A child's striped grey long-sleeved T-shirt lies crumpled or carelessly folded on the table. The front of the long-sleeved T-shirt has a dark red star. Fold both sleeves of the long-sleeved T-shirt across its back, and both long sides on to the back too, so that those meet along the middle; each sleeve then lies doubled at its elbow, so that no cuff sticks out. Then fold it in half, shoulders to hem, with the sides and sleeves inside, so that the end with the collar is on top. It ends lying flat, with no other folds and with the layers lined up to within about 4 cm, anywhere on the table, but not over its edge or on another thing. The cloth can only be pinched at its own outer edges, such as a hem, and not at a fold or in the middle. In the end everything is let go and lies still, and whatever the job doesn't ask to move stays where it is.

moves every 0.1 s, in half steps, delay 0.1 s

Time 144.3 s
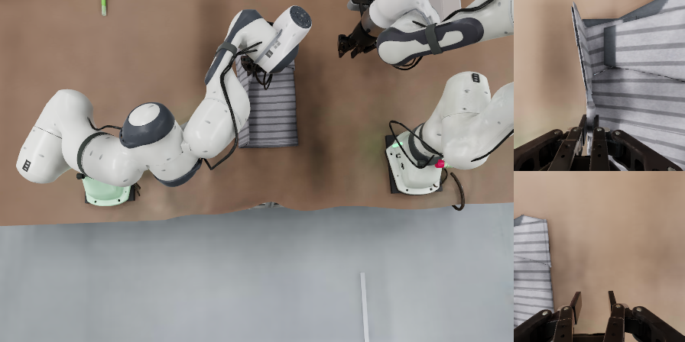C580 R575796400478598499597522505040e658660338 L495808391460592499592540505012e447712303

L512526507497502510490
L508522507498502508490
L502520504496500507490
L503518502496500507490
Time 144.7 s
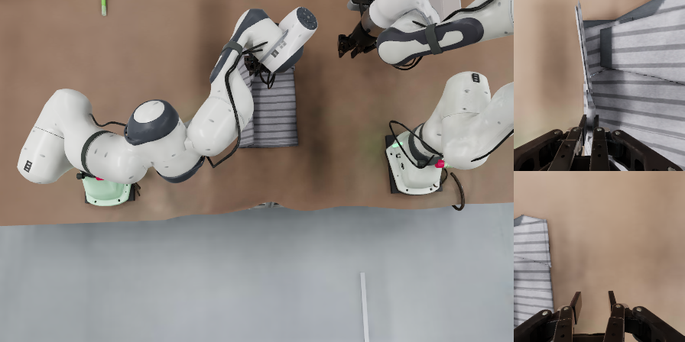C580 R575796400478598499597522505040e658660338 L496809391458591500591541505012e448715305

L502518504496500507490
L504516505
L504514505
L503506502
